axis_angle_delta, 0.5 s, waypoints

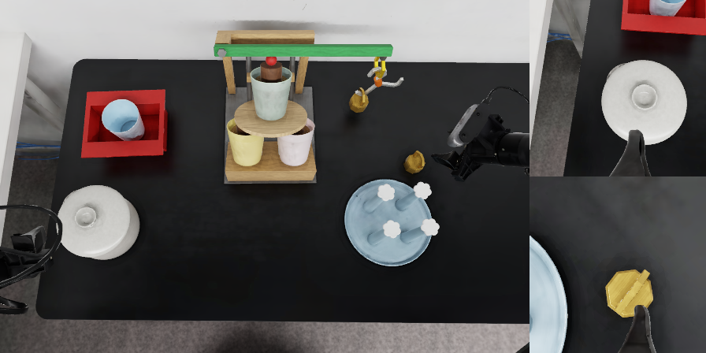R 434 -378 93, 37 38 -85, 79 -61 7, 56. L 228 314 327, 55 4 -83, 8 -100 0, 57. Camera 149 -6 859, 28 -1 -96, -2 -100 0

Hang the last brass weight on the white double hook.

right position: -2.2 1.1 -2.2; rotation: 0.56 0.17 0.81 7.7; gripper: 5.7
left position: 0.0 0.0 0.0; rotation: -0.91 -0.41 0.11 0.1; gripper: 5.8
